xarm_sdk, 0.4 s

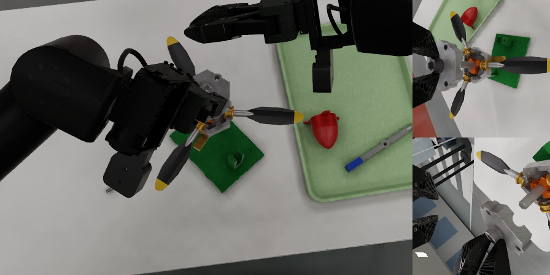R 560 36 315, 15 92 -36, -71 35 61, 25. L 463 26 281, 39 -32 -86, 62 79 -2, 24. Camera 151 55 1082, 28 -3 -96, -10 -99 0
right.set_servo_cartesian([559.7, 35.6, 314.7, 120.5, 44.9, -166.5])
right.set_gripper_position(225)
left.set_servo_cartesian([462.6, 25.7, 281.5, -179.0, 30.2, 142.4])
left.set_gripper_position(215)

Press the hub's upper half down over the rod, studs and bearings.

right.set_servo_cartesian([559.7, 35.6, 314.6, 120.5, 45.0, -166.5])
right.set_gripper_position(230)
left.set_servo_cartesian([464.8, 23.3, 269.3, -179.4, 30.5, 141.7])
left.set_gripper_position(102)
